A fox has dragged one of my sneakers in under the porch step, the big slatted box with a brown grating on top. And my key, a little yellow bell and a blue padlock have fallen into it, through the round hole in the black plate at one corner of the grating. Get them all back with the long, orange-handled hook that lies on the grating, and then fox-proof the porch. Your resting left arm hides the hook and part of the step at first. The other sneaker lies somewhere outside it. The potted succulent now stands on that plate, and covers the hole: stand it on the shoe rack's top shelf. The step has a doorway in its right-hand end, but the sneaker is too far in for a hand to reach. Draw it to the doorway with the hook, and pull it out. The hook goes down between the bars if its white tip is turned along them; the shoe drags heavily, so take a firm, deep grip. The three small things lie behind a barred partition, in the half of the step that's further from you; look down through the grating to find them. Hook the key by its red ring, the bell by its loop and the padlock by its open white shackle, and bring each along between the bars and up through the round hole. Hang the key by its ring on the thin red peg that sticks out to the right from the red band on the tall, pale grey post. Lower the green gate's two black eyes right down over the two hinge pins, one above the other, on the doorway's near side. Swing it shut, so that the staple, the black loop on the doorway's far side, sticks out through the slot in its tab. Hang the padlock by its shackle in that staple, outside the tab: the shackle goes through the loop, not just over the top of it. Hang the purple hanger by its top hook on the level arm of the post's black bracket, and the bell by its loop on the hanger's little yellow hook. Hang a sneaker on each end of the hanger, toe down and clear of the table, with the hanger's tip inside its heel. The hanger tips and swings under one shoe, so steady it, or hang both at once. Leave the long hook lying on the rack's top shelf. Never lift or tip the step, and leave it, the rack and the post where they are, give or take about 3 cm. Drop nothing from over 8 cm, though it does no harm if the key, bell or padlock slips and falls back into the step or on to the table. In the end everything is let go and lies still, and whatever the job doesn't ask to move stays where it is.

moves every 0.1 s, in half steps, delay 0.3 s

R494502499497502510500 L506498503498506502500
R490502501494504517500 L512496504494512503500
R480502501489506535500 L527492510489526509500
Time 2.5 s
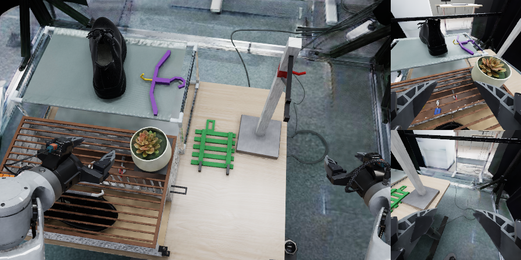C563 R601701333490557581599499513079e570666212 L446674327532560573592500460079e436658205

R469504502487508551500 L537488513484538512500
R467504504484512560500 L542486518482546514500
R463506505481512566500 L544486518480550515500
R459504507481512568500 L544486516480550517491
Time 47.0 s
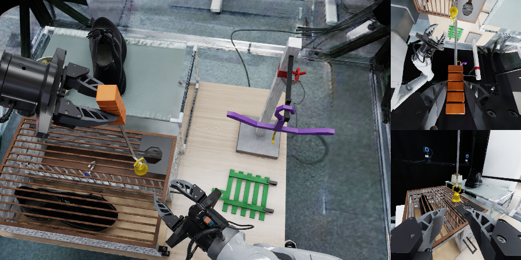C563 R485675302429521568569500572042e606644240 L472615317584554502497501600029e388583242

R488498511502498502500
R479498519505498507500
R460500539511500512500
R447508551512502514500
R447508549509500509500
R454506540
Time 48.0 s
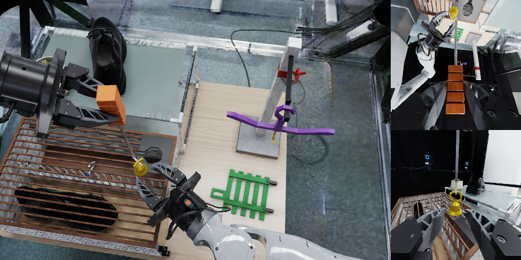C563 R473676314428509568569500573042e594651247 L472616317584554502497501600029e388583242

R498500498500500500472
R498502498500500500478
R498500498500500500478
R498500498500500500478
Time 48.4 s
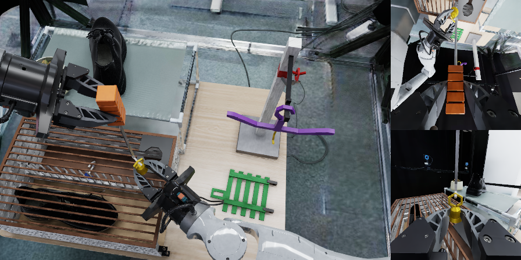C563 R471676316428509569569500573023e591653248 L472616317584554502497501600029e388583242

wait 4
L500512500
L500524500
L480520517
L459510533500498500490
L424506522500486498490e508450471
L400510497500476498490
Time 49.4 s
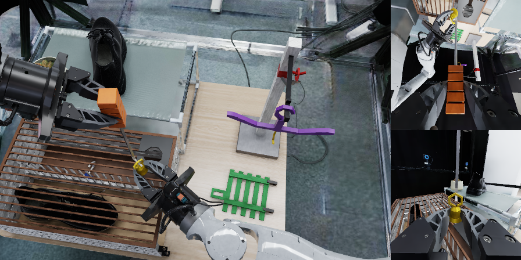C563 R470677316428509569569500573023e591653248 L471618317584555502497501600029e388582242

R512498489 L378520480497468504490
R521496481 L379522472498466502490
R555496469498506500490 L379520468498466500490
R581492464498510500490 L381520468498468500490
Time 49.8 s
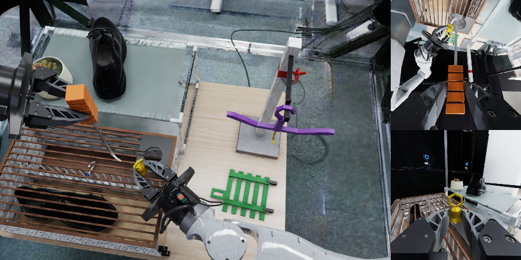C563 R471676316428509569569500573023e592652247 L455620320584554511487500599029e390574236

R606492476498522500490 L381520468500468500490e528462457
R620490494498532500490e558476429 L381518468500468500490e525468465
R625490501496534501490e552474426 L378522465498468502490
R628490505496534501490 L379520466498468500490
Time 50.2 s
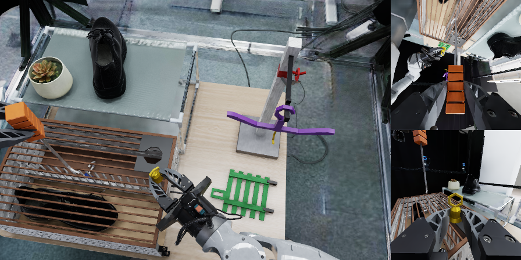C563 R483675310432509573573500568023e600649241 L431623314579554529465501594029e395564222

R628488505498534500490 L401530473500472500490
R626486505498536500490 L422544479500478500490
R624488505496536499490 L461544489500490498490
R625488503496534499490e533458452 L488538496e492504517
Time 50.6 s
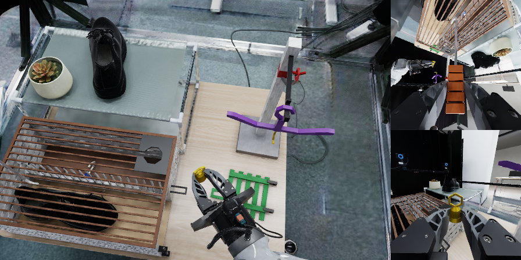C563 R508672311451510587587501549023e611643228 L408628307571554545446501584029e399560217

R620488508498532500490e528460457 L502520500e498498514
R617492514498532500490 L500510500
R567496525498520498490
R520500533500506498490
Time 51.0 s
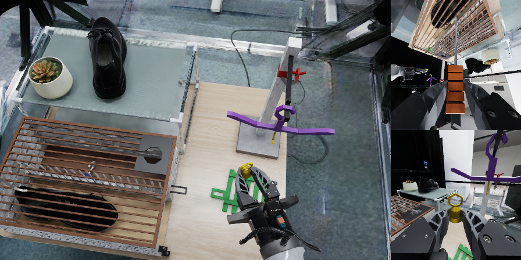C563 R533670312474512596597502526023e618635221 L401635305568554550440501580029e397562217

R501498524
R504498513
R501498504
R502500502
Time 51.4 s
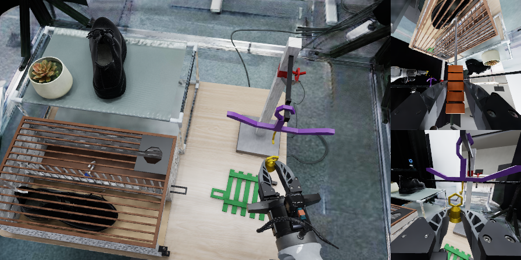C563 R544669316485513598599502515023e619632219 L400635305568554550440501580029e397562218

R504500503
R504500503
hold
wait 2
R501498510 L500512500500498502490
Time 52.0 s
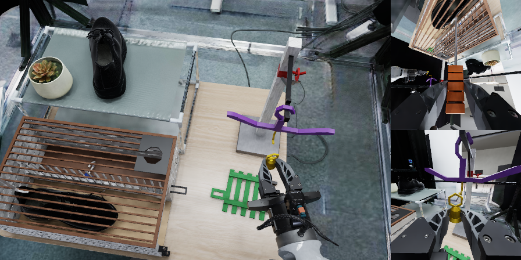C563 R544669317485513598599502515023e619633219 L401635305568554550440501580029e397562218

R501496520 L500526500499498504490
R501492526 L503542496
R501494526500498502490 L503550496
R501496524 L503554496
R505496525 L501554496
R503502521 L501556494502500500490
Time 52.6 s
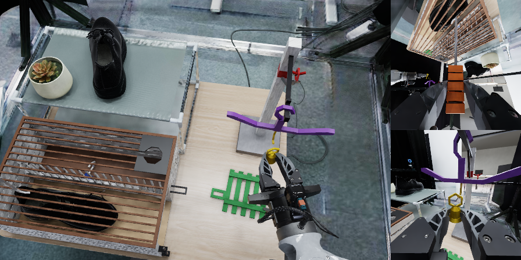C563 R545669321485513598599502515023e619633220 L400641306567555551440499580029e396563219

R503506521 L501556490504500499490
R502510516 L501558490
R502510514 L503558494e488520529
R499512508 L503548496502500500490e490516527
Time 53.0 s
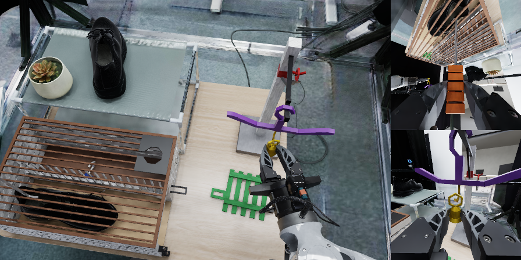C563 R545669325484513598599503515023e619633222 L401652305567554552440498580029e394567223

R499514504 L501540494
R498510500 L501522496
R498506498 L500508498
R496504497
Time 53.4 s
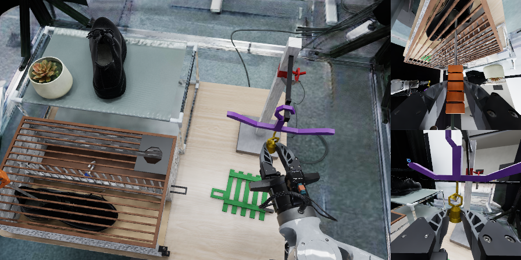C563 R546671328485513598599503515023e618635223 L401662305567552553440497580029e391571227

R496504497
R496504497
R496504497
R498504498
R498504498
R498504498
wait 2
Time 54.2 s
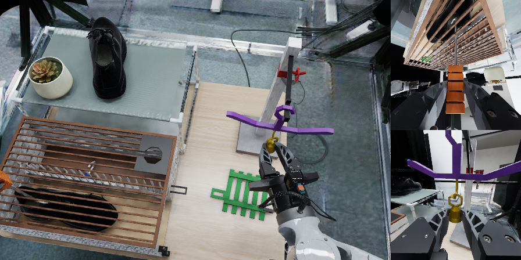C563 R546671328484512598599503515023e617635223 L401664304567553553439497580029e391572228

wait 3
R502502498500502500508 L514500498
R502504498 L531500498
R500504498500500500518 L543498496
R500502498500500500517 L547496492
R502496488500500500511 L550496491502502498490
R505488476 L552498491
R505492448502498500500 L554498489
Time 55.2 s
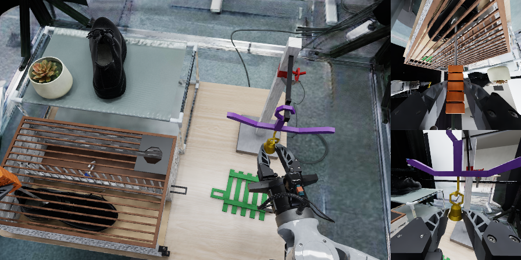C563 R546673327485513598599503515034e617635223 L407664304567553552440497580029e392570227

R504496428500494500500 L556498487502500498490
R485526429491476493500 L562500486
R469546443486460486500 L566500487
R467554457486454482500 L568498487502500500490
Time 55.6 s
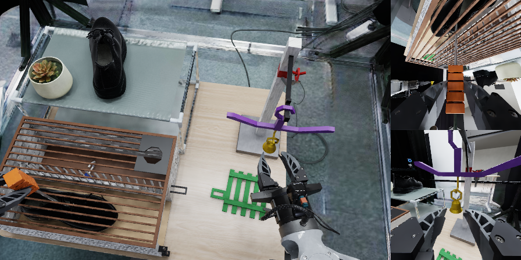C563 R547672320484513598599502516040e620632220 L417664302567552553440496580029e393567225

R470554466488454482500 L572496487
R470554470488454482507 L572496487
R468554469486454482507 L570496487503500496490
R468552471488456482510 L562498488501500492490
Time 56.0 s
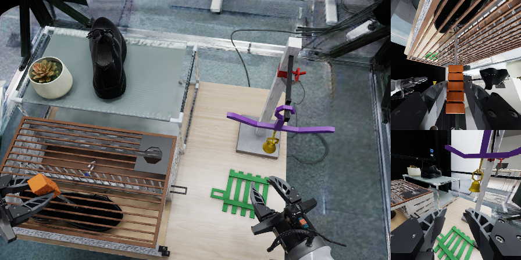C563 R540681309462524589592497540040e624624217 L428664300567551554440495580029e395564224

R467550473488456482507 L556498489499500490490
R465550473488454482509 L554498491501500490490
R465548475490454485506e487530520 L554498491502502488490
R465550475488454484513e482538526 L553498493502502488490
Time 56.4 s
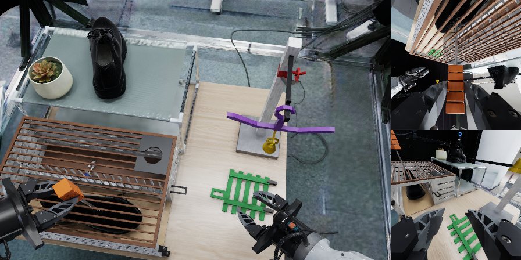C563 R533694300439539568572493569049e625621218 L441664297568550554440495580029e396563223

R463552475488454484510 L553498493502502488490
R464544481492458487514 L553498493500502488490e491514519
R468540486492462487509 L553498493500500488490e491514521
R477528491495474491509 L545500492500502488490
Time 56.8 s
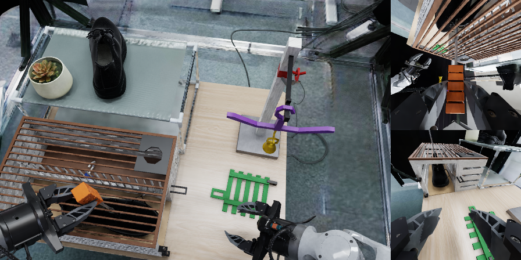C563 R525708290425556535539496592064e622627224 L452665295572544554440499580029e394566225

R482514500499484496500 L539500493500502484490
R492506501500492498500 L533504496498502484490
R495498507 L529506498498502484490
R499496508 L529504498498502484490
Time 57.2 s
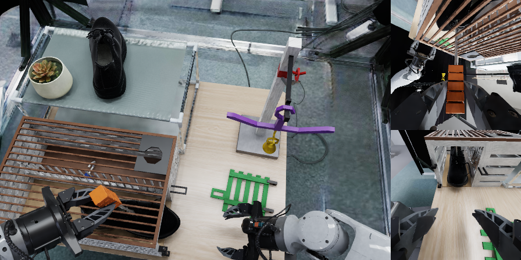C563 R520716286424564513517501599077e618633231 L461665294576538553441505581029e392570228

R499496506 L529506496498502486490
R499496506 L527506496498502488490
R497496506 L523504497498500488490
R497496506 L512502500499500492490
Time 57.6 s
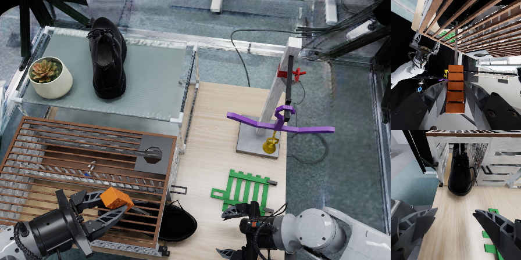C563 R519717286424564511515501599078e617634232 L467667293580531552443512581029e389577232

R499496504 L506500501
hold
hold
hold
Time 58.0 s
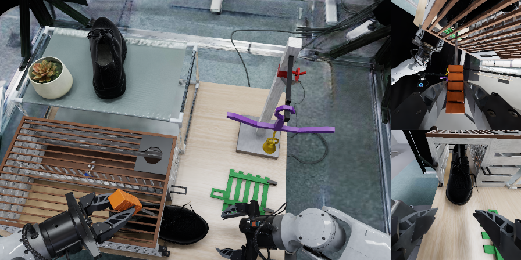C563 R519717286424564511515500599078e617634232 L470668293582526551444517581029e388581235

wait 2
R490504503
R481508508 L502496500
R464520513 L502496500
R455528518
R456530512
R464528509
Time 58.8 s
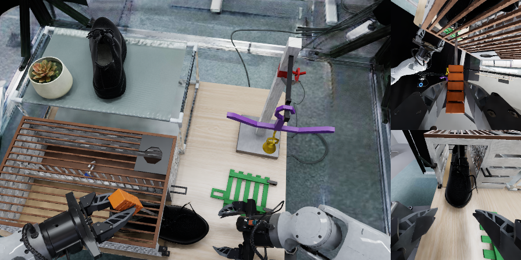C563 R516718288424564511515500599078e615636234 L470668293582526551444517581029e388581235

R469530504
R469528502
R474526499
R478522497
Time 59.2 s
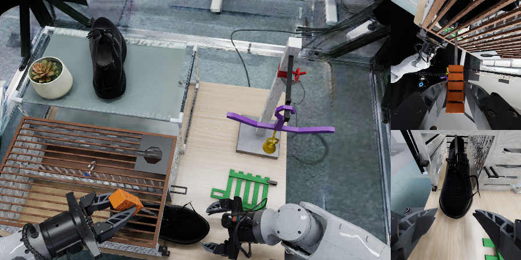C563 R508723290424564512515499599078e609642238 L470667293582526551444517581029e388581235

R488514496498500500460
R494508497498500500460 Le499504490
R498504498498500498460 Le499504490
R498504498498500498460
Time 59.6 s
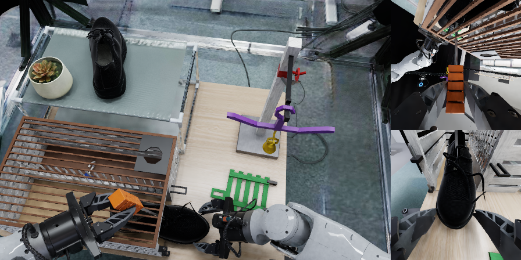C563 R504726291424564512515500599078e606645240 L470667293582526551444517581029e388581234

R500504498500500500460
R500504498 L492496499501500504490
R500504498 L484492498503498506490
L471490504502498514490
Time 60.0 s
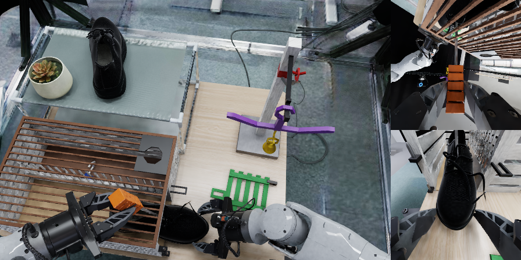C563 R503727291424564511515500599077e605645240 L470667293582526551444517581029e388581233

L460490509499496522490
L456480512499496524490
L460470511499498522490
L470446510496498516490
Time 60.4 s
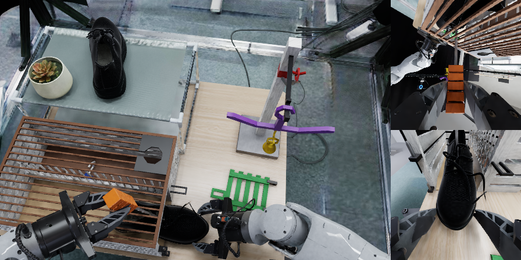C563 R504727291424564511515500599077e605646240 L467665293580531552443512581029e390576230

L479424509495498509490
L484414514493500507490
L485416520491500507490
L486418516495500505490e561440464
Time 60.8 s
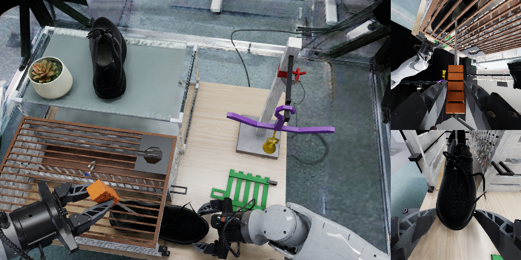C563 R504727291424564511515500599077e605646240 L460657294575542551441507580029e396563222

L485420508501498506490e564446462
L486444502
L488458502
L492478503
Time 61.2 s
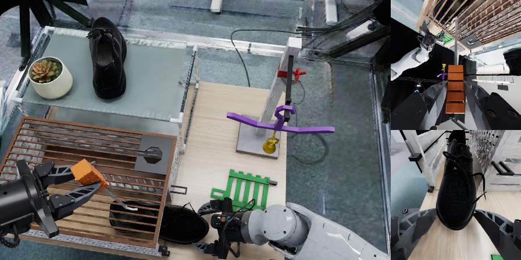C563 R504727291424564511515500599077e605646240 L458639297574546549441509580029e407550213

L492494503
L494500501
L494500501
L494500501
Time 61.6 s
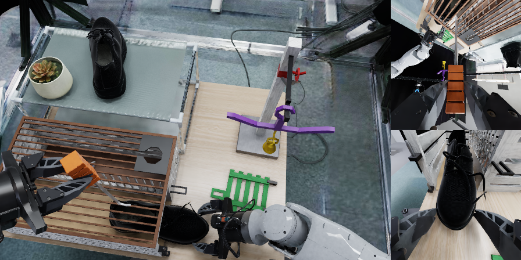C563 R504727291424564511515500599077e605646240 L457632297573547549441507581029e414546209

L494502503
L494502501
L496500501
hold
hold
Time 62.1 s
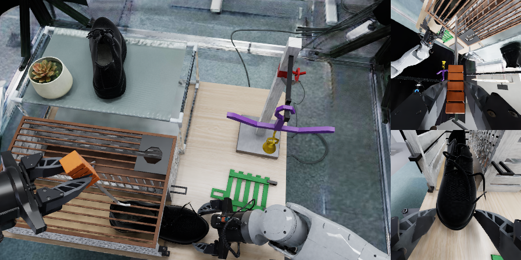C563 R504727291424564511515500599077e605646240 L457632297573547550441507580029e414546209

hold
R506498499 L492506503497494494490
R514498498 L485512504496488487490
R531498494 L475524505491474477490
R542498491 L467534508486462466490
R552498491500500500460 L461542507483456459490
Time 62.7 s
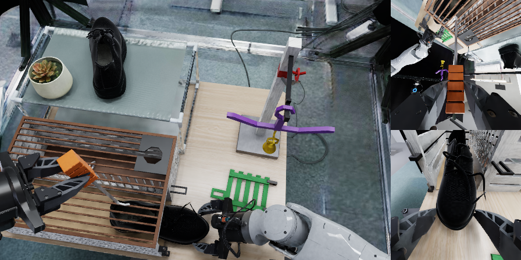C563 R504727291424564511515500599077e606645240 L455633298573546551438510578029e413547209

R558496492500500500460 L457546506484452457490
R562496492500500500460 L457546506484450455490
R559496494500500500460 L457546506484452455490
R559498494500502500460 L458548509480454457490e465538524
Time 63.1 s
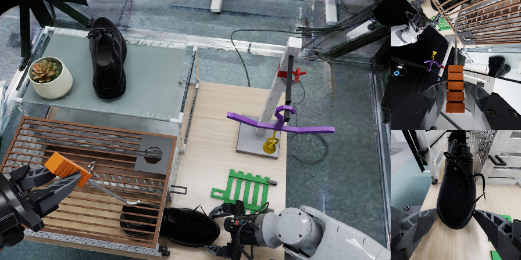C563 R513727289424564511514500599074e610642237 L448639300566534567425533557029e407552211

R560498492 L458548511478454457490e471534522
R562498492 L462548511471456460490
R564498492 L462548513469458462490
R563500494498500498460e516482474 L467544518462464465490
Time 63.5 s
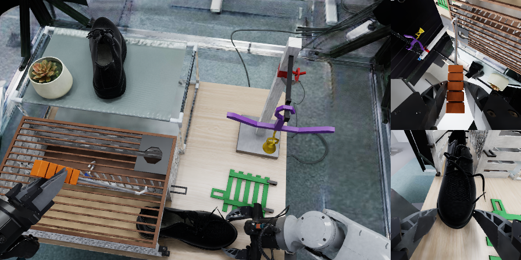C563 R524727287424564511514500599074e615637233 L439648303548525584425562524029e400559214

R563500494498500498460e513484476 L471546520456468466490
R563500494500502500460 L472538529454474470490
R566500493 L474536531449478471490
R559500494 L473530535447484475490
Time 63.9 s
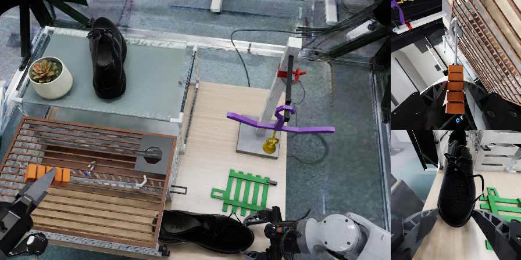C563 R536727284424564510513500599069e618633229 L430659305529538588444581483029e397563215

R553500495500502498460 L477526537447490477490e492500533
R539500497500502498460 L478524541446496479490e481512552
R529500498500500500460 L479528540442500480490
R516500500500500500460 L478528541442500480490
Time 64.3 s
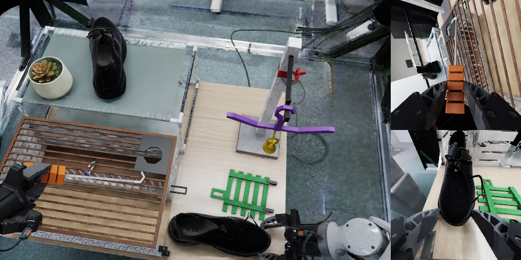C563 R547727283424564511514500599066e621629226 L424668310527565571469575442029e397563217

R510500503 L478526543444500478490
R506500503 L476528543442500478490
R506500503 L474528545442500478490
R506500503 L478532545445498476490
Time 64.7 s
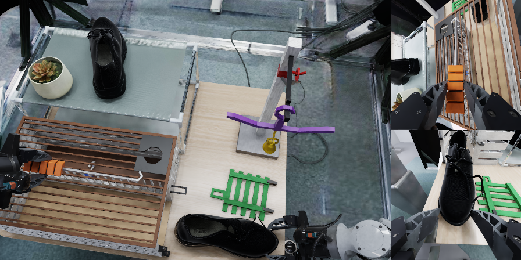C563 R551727282424564510514500599065e622628225 L420675315539584537480547414029e392571229

R506500503 L478538545447496477490
R506500503 L489540535470496484490
L500536528491494491490
L497534510
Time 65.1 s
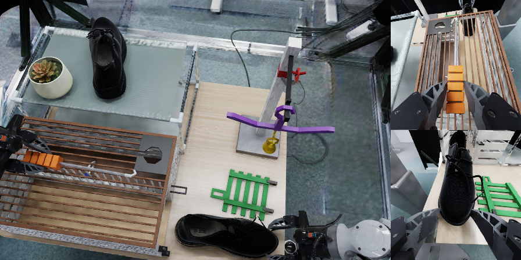C563 R551727282424564510514500599065e622628225 L416681320550587502483513402029e387594245

L500532502
L500520500500500500505
L500508498
hold
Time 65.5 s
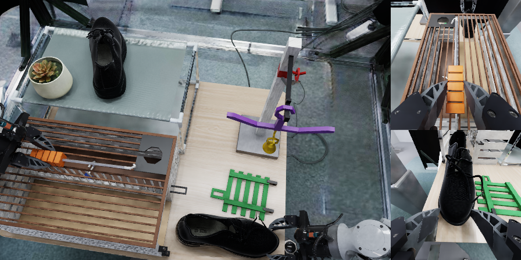C563 R552727282424564511514500599065e622627225 L414690325556582492486500401029e392612255

hold
hold
L502502498500502500519
L502502498500500500519
L500502500500500500513
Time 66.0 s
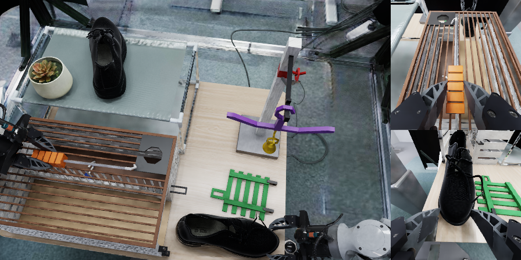C563 R552727282424564511514500599065e622627225 L414691325556582492486500401029e392613256

hold
hold
hold
hold
